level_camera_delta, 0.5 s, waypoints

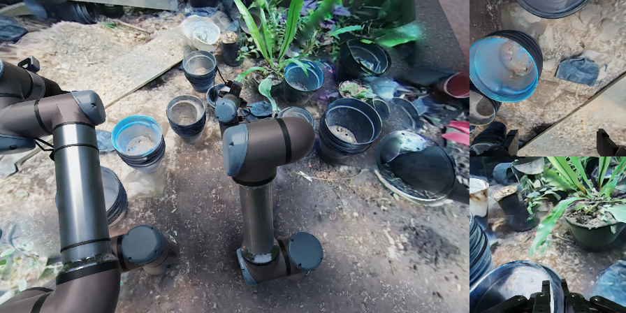R 18 959 815, 12 63 77, 92 22 -32, 14. L -469 645 515, 3 88 47, -100 2 3, 87. Camera 1088, 2 89 46, 100 -2 0

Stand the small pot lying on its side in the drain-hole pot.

R500475495500501499545
